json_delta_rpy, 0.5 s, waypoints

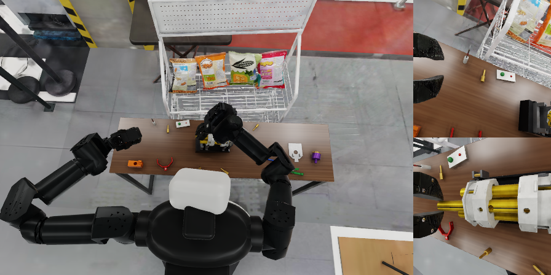R 444 52 152, -16 51 -84, -99 -10 13, 18. L 425 336 188, 52 -21 -83, -83 -37 -42, 25. Camera 4 -26 1327, 35 2 -94, 5 -100 -1

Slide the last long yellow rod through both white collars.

{"right": {"position": {"x": 0.9, "y": -14.5, "z": -2.5}, "rotation": {"roll": 0.0, "pitch": -0.1, "yaw": 0.0}, "grip": 0.00}, "left": {"position": {"x": 0.1, "y": 0.2, "z": -0.1}, "grip": 0.26}}
